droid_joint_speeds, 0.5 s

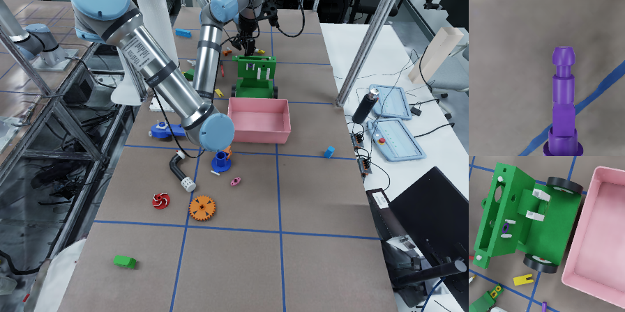R joints 60 -47 128 -131 143 33, 410 -185 451, -9 31 -95, 27 -91 -32, 88. L joints -34 -98 -108 -98 -94 72, 447 408 51, 26 25 -93, -69 72 0, 14. Camera 420 -1132 1012, -3 57 -82, 100 5 0

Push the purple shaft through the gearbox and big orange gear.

[0.00, -0.05, -0.01, 0.07, -0.01, 0.00, 0.00, 0.00, 0.00, 0.00, 0.00, 0.00, 0.00, 1.00]
